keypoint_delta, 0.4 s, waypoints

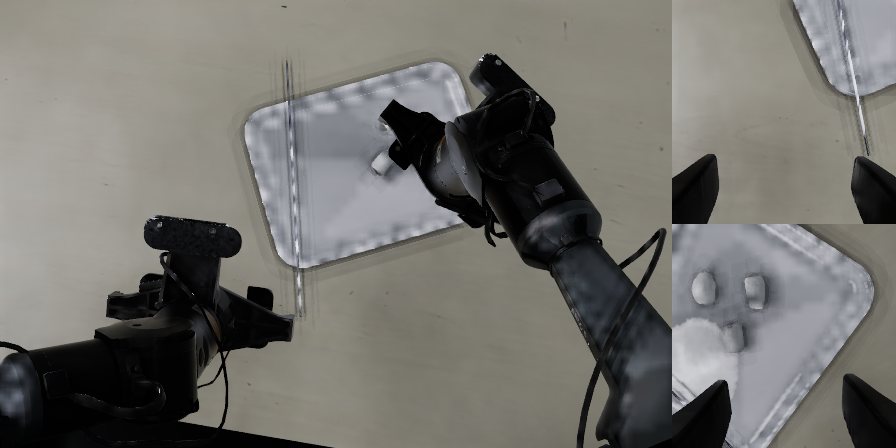R 102 768 237, -7 98 19, 76 17 -63, 60. L -114 783 121, 6 93 37, 99 -1 -14, 69. Camera 888, 0 97 24, 100 0 0

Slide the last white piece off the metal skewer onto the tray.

R500500501497500501504500495 L494501499502502499493498501
